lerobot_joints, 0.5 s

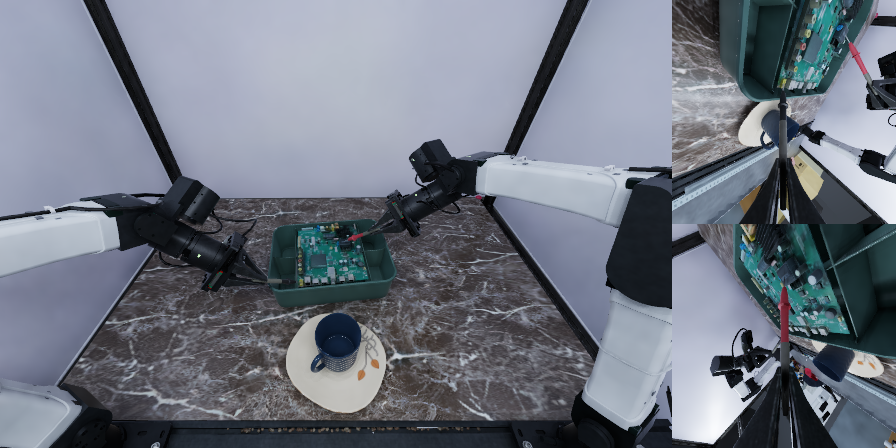R joints 30 110 93 -43 -44 70, 354 -80 184, 0 79 -62, -51 -53 -68, 7. L joints -29 81 60 -43 41 -59, 232 154 167, 1 -74 -67, 38 -62 69, 7. Camera -86 2 578, 76 1 -65, 0 -100 -1
{"right_j1.pos": 29.9, "right_j2.pos": 110.3, "right_j3.pos": 93.1, "right_j4.pos": -42.9, "right_j5.pos": -44.0, "right_j6.pos": 70.0, "right_grip.pos": 8, "left_j1.pos": -29.1, "left_j2.pos": 80.9, "left_j3.pos": 60.0, "left_j4.pos": -42.6, "left_j5.pos": 40.5, "left_j6.pos": -59.1, "left_grip.pos": 8}

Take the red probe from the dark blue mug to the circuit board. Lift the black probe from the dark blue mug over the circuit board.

{"right_j1.pos": 29.9, "right_j2.pos": 110.3, "right_j3.pos": 93.1, "right_j4.pos": -43.0, "right_j5.pos": -44.0, "right_j6.pos": 70.0, "right_grip.pos": 0, "left_j1.pos": -28.9, "left_j2.pos": 81.2, "left_j3.pos": 59.5, "left_j4.pos": -43.0, "left_j5.pos": 40.3, "left_j6.pos": -59.4, "left_grip.pos": 0}
